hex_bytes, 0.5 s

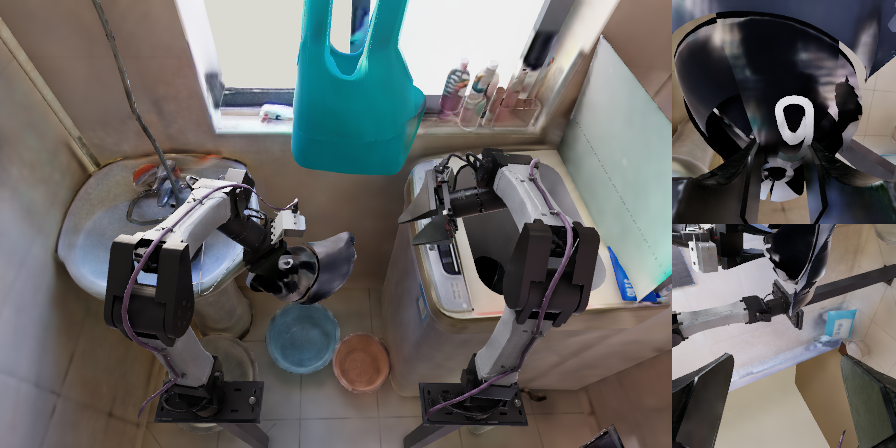R 166 677 460, -90 44 5, 44 90 0, 87. L -125 786 425, 62 78 -9, 12 -20 -97, 31. Camera 1664, 1 82 57, 100 -1 0

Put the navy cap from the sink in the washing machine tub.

8048018007F880580600F7E483A8B07597C5834FFF
